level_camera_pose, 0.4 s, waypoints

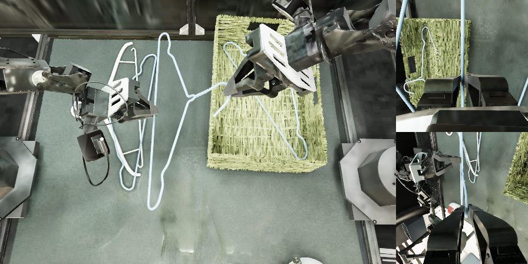R 56 408 213, -70 71 0, 71 70 0, 3. L -90 542 231, 69 72 -1, -72 69 0, 3. Camera 710, 1 94 33, 100 -1 0
R514602303430571500571570500003 L477636308569572499428569500003

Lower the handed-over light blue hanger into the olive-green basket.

R514602303431572500572569500000 L477635308569572499428569500028
